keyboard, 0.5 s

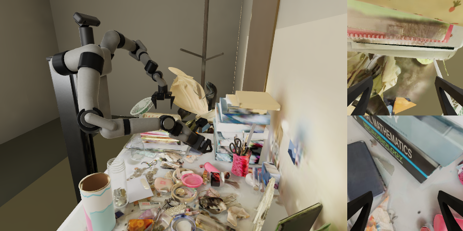R 142 465 845, 63 64 44, 61 -6 -79, 89. L -61 367 1153, 1 100 0, -100 1 10, 89. Camera 539, 0 34 94, 100 0 0

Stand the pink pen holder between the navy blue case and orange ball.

R> d49 r26 s83 i7 e15 l8
